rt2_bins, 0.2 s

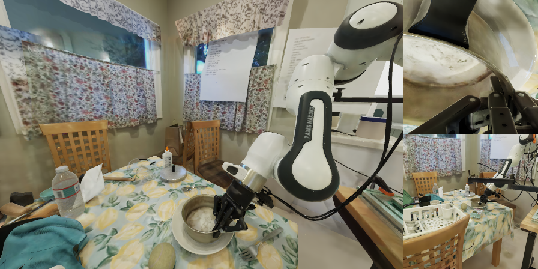R 563 137 51, 36 44 -82, -80 60 -3, 6. Camera 497 429 434, 38 -89 -26, -91 -41 4

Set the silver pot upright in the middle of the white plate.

0 128 128 128 128 128 128 255
